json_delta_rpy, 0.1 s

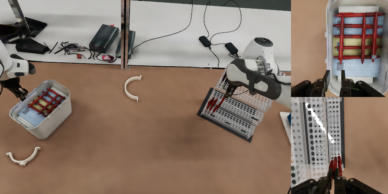R 619 -512 223, -1 1 -100, -85 53 1, 8. L 580 463 223, 3 2 -100, -53 -85 -3, 25. Camera -10 -6 1097, 57 -9 -82, -3 -100 9

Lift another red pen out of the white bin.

{"right": {"position": {"x": 0.1, "y": -0.1, "z": 0.4}, "grip": 0.00}, "left": {"rotation": {"roll": 0.0, "pitch": -0.1, "yaw": 0.1}}}
